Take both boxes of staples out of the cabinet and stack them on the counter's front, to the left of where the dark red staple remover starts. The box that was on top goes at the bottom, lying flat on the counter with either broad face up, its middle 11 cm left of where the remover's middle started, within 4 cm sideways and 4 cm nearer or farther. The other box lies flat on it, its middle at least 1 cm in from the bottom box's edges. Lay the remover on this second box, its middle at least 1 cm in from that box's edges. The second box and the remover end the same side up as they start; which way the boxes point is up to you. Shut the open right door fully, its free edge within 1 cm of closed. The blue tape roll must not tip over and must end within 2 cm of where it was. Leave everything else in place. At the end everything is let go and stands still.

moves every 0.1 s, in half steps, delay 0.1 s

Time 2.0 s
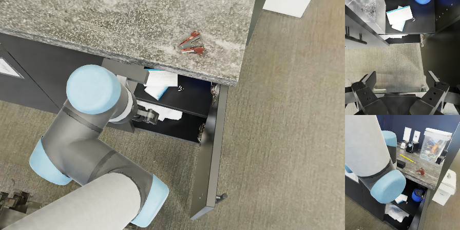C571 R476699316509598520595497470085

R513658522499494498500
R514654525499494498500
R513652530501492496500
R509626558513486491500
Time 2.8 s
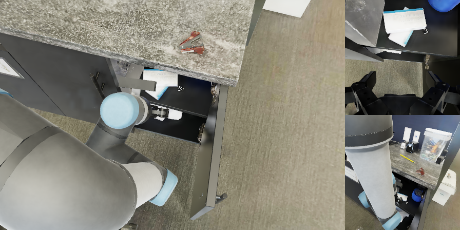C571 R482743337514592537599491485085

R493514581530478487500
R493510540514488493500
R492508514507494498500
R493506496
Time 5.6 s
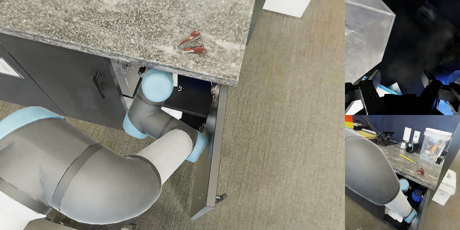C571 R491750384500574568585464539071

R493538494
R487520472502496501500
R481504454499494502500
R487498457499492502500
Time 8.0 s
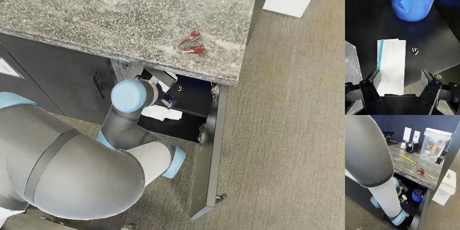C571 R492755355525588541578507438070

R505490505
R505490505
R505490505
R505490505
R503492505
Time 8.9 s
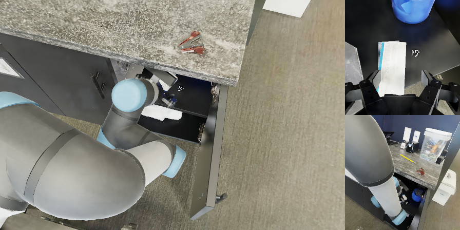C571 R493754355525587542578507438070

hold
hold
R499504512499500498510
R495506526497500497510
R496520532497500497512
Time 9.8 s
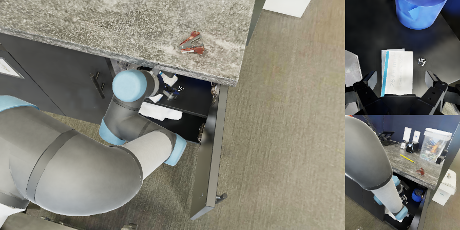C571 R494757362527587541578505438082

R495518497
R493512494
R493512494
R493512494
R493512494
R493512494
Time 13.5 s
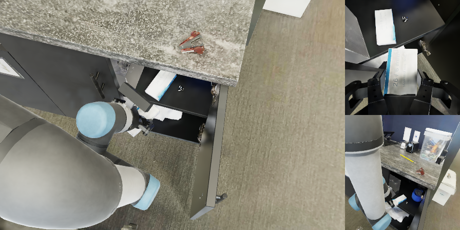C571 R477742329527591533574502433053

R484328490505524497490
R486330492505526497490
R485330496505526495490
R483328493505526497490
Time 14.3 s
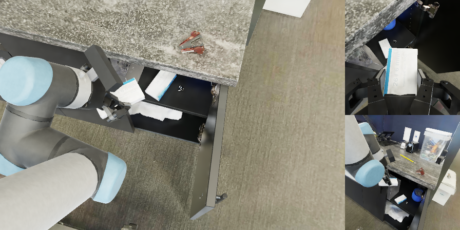C571 R470684323539588526550503413053

R512354540505532497490
R535376578505538497490
R565432621505536497490
R575474630502532499490
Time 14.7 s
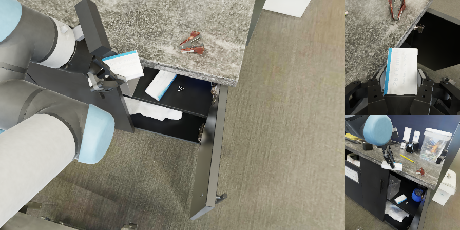C571 R474659334546587517528504404053

R571518623502524499490
R559530603501520498490
R534538559502512501490
R517538529
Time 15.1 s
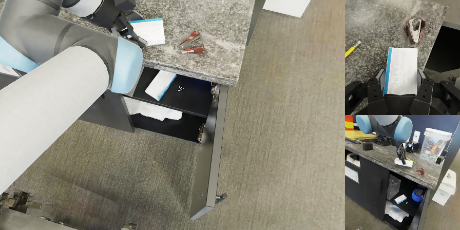C571 R484664351548587512516505401053

R505530505
R505524505
R505510503
R505502503
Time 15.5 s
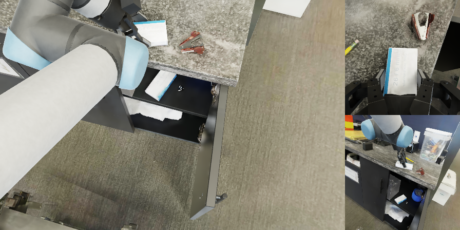C571 R485670353547587511515505401053

R505496503
R504496501
R504496501
R504496501
R504496501
R504496501
R504496501
R502496501
R502496501
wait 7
R500498500501500498521
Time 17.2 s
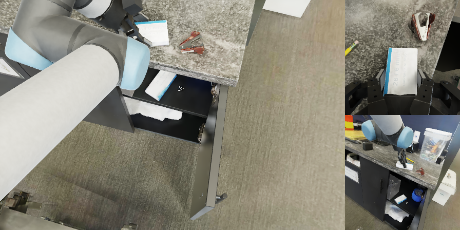C571 R486670354547587512514505401053

R500498500501500498521
R500498500500500500521
R498500499500500500512
hold
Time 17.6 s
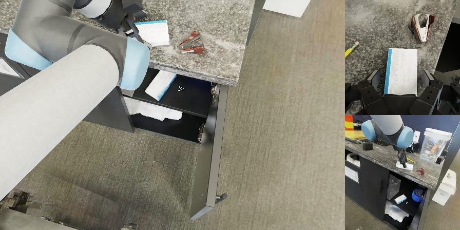C571 R486670354548587512514505401073

hold
hold
R496502499
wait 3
R498480499
R496458499
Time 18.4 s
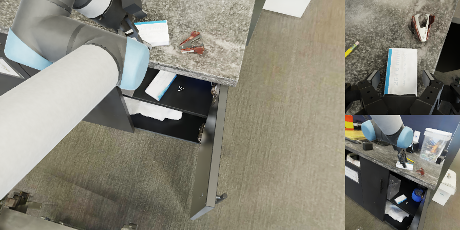C571 R486669354548587512514506401073

R479442471502492501500
R463440446504484499500
R438470407507472496500
R424502389510464494500
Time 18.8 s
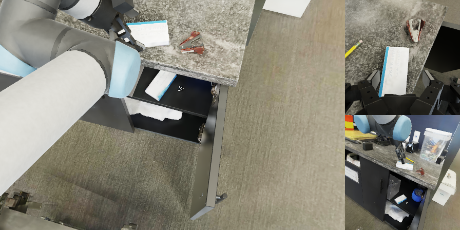C571 R481660347548586516521507402073

R432564393507458498500
R451600414502456499500
R483640454496462501500
R502656476491466502500
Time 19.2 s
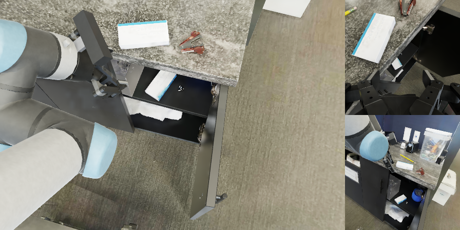C571 R470671330543585531545510411073

R516666494489470503504
R515668492489468503500
R515666492489468501506
R515668492489470501500
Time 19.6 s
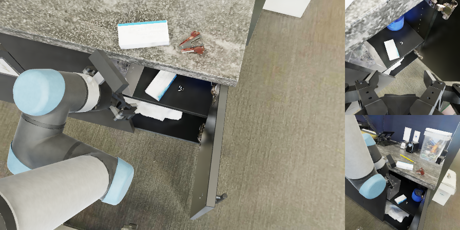C571 R472703327535587534564505423077

R519664499489470501500
R520664503489470503500
R531650525493474504500
R536642543495478503500
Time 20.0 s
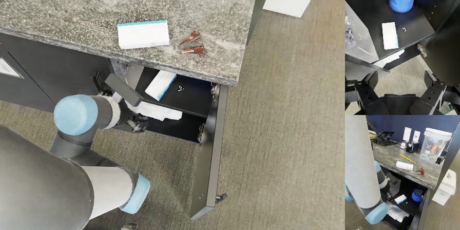C571 R475732328527590535577501436079

R547614571499484504500
R552598584501486504500
R556576598503492505500
R558570600505494505500
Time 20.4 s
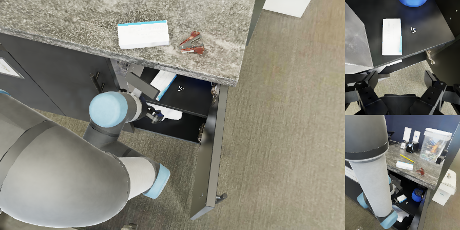C571 R484749344522590538582504443079

R547554585503496505500
R540546567503496505500
R520528532
R510518511
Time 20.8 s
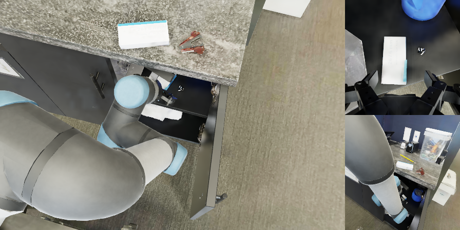C571 R491755357519590540583507445079

R502510494
R501508496
R501508496
R501508496
R501508496
R501508496
R501506496
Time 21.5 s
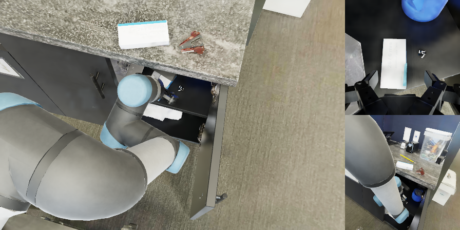C571 R492756357519590540583507445079

R501504498
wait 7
R502510515501498498500
R502518530
R504532540501496496500
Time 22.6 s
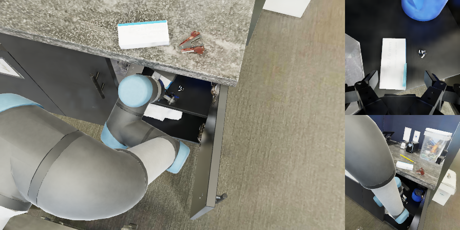C571 R492758359519589540584507446079

R504538540
R502536530
R501528521
R498514508
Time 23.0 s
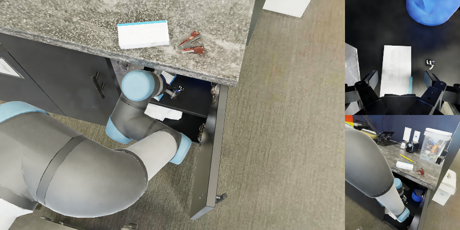C571 R493764364520589541584506447079

R497506505
R496500501
R496500501
hold
hold
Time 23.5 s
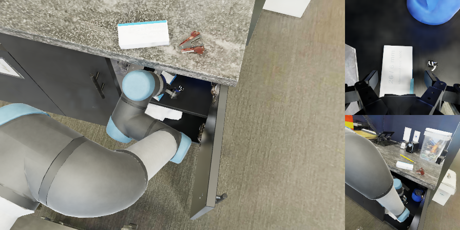C571 R493765365520589541585506447079

hold
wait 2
R500500500501500498460
R500500500501500498460
R500500500500500500460
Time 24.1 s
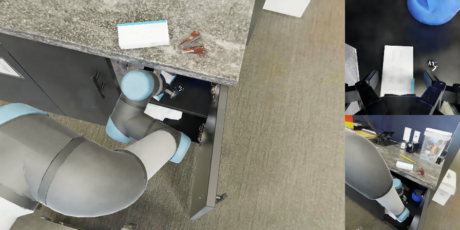C571 R493765365520589541585505447063

R498500499500500500472
R499498498500500500484
R501496502500500500484
R501496502500500500484
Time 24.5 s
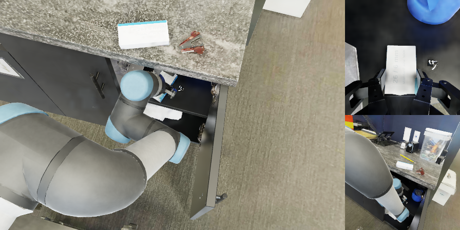C571 R493765365520589541585505447051

R502496501
R501496502
R501496502
R501496502
R501496502
R501496502
R501496502
R502496501
R502496501
R501496502
R501496502
R501496502
R502496501
R502496501
R501496502
R501496502
R501496502
R502496501
R502496501
R502496501
R503496503
R503496503
R501496502
R502498501
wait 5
R502486494
R499474487
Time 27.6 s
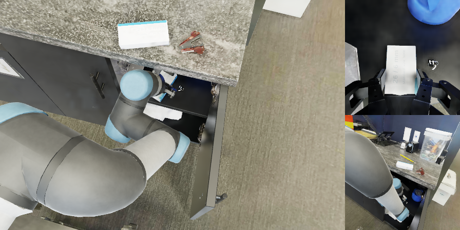C571 R493764365520589541585505447051

R484462446498500501490
R468460413496500501490
R451462375491500502490
R445468367491500502490
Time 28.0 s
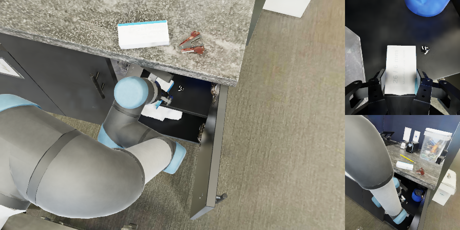C571 R488759354520590539585505447051

R442450368491506502490
R445426380493510502490
R456386416496518501490
R466366441500522500490
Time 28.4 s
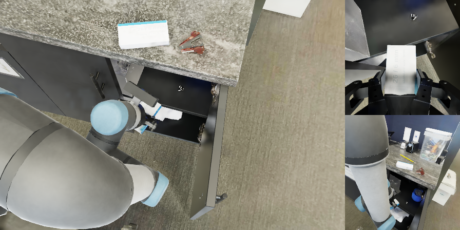C571 R477746329520592533582503442051

R478348473502526499490
R480346482503528497490
R482342491503528497490
R482344489503528497490
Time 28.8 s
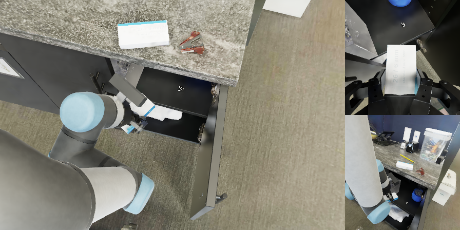C571 R474718325527591530570502429051

R482344489502528499490
R480344488502528499490
R480344488504528499490
R480344488504526499490
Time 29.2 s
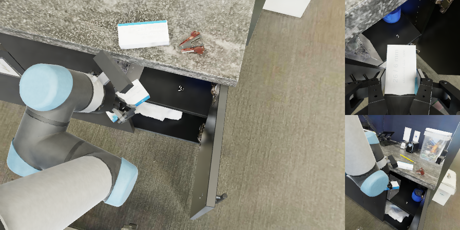C571 R471692324533591527559503419051

R483346493502528499490
R486346498502530499490
R509368538502536499490
R530386574502540499490
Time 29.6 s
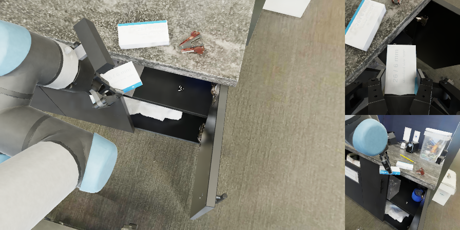C571 R469665323538590523543505410051

R553438618501540498490
R563478629501538498490
R559522619500530500490
R550536598500524500490
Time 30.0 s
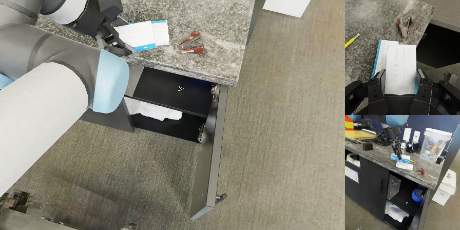C571 R480653346544589513517506402051

R526548557498512499490
R511550528498506499490
R498544506
R498536506
